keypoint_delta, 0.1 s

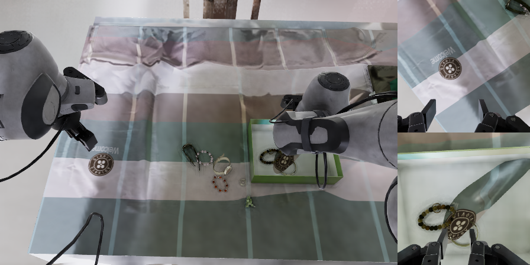R 294 884 422, -1 100 -1, 100 0 -6, 34. L -305 708 365, 0 100 0, 80 0 -60, 63. Camera 964, 0 88 48, 100 0 0

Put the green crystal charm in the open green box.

R460465450505499503496499500 L500500500496500503504500497
